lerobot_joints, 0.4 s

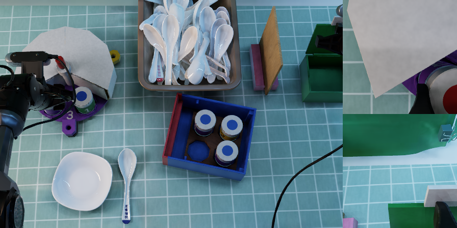R joints -4 110 -81 1 13 -2, 546 -331 169, 79 -6 -61, -6 -100 1, 17. L joints 1 109 -76 -2 43 2, 430 311 74, 30 1 -95, 2 -100 0, 46. Camera 53 40 1034, 33 0 -94, -1 -100 0
{"right_j1.pos": -3.9, "right_j2.pos": 109.7, "right_j3.pos": -81.1, "right_j4.pos": 1.4, "right_j5.pos": 12.7, "right_j6.pos": -1.6, "right_grip.pos": 17, "left_j1.pos": 1.5, "left_j2.pos": 108.6, "left_j3.pos": -75.9, "left_j4.pos": -1.7, "left_j5.pos": 43.1, "left_j6.pos": 1.8, "left_grip.pos": 46}

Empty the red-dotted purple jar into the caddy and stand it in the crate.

{"right_j1.pos": -0.9, "right_j2.pos": 98.2, "right_j3.pos": -62.5, "right_j4.pos": 0.3, "right_j5.pos": 3.2, "right_j6.pos": -3.1, "right_grip.pos": 71, "left_j1.pos": -0.3, "left_j2.pos": 91.3, "left_j3.pos": -73.5, "left_j4.pos": -9.5, "left_j5.pos": 52.4, "left_j6.pos": 13.3, "left_grip.pos": 1}
